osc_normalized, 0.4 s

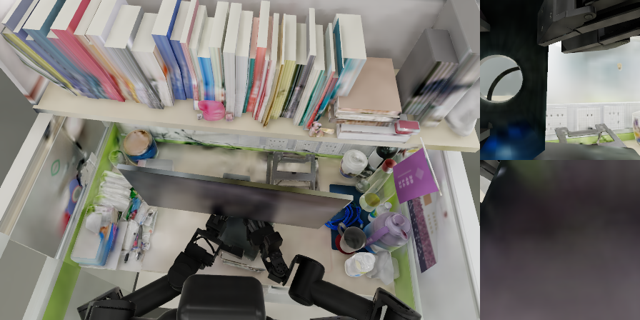R 400 -51 246, 88 48 -5, 48 -88 -5, 21. L 447 19 206, 92 -39 5, 4 -2 -100, 90. Camera 26 -26 1264, 49 2 -87, 8 -100 2

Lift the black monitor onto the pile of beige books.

[-0.086, -0.219, -0.008, 0.000, 0.000, 0.000, 0.59, -0.091, -0.215, -0.006, 0.000, 0.000, 0.000, -0.77]
